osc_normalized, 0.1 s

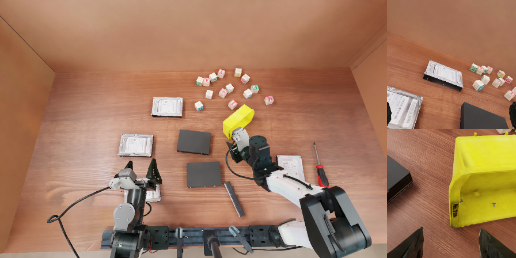R 358 -115 63, 71 35 -61, 49 -87 7, 46. L 239 230 185, 100 -6 -7, -3 -92 39, 91. Camera 74 56 881, 38 0 -92, -1 -100 0

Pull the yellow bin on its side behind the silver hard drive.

[0.020, 0.004, -0.001, 0.000, 0.011, 0.021, 0.01, 0.000, 0.000, 0.000, 0.000, 0.000, 0.000, -1.00]
